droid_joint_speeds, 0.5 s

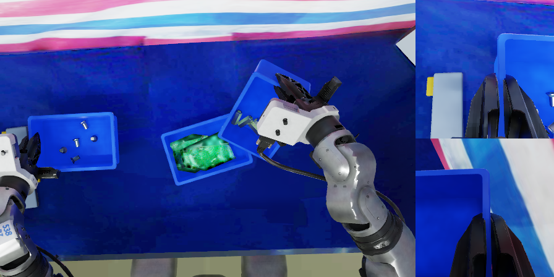R joints -40 -48 17 -21 2 43 40, 362 -112 189, 68 46 -57, 73 -38 57, 3. L joints -12 35 34 -21 -15 80 -26, 271 298 78, 69 -4 -72, 6 -99 11, 3. Camera 299 -3 877, -3 0 -100, 0 -100 0

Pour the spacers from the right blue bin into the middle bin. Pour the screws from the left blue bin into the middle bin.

[-0.04, 0.10, 0.40, -0.18, -0.40, -0.35, -0.29, 1.00, 0.00, 0.00, 0.00, 0.00, 0.00, 0.00, 0.00, 1.00]
